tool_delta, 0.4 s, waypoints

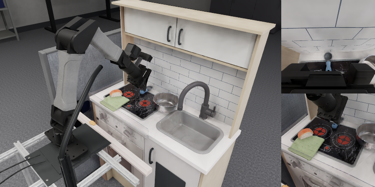R 2 578 960, 51 72 48, 70 -1 -72, 45. Camera 682, 0 54 84, 100 0 0

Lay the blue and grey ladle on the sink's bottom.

R497498527504499498501
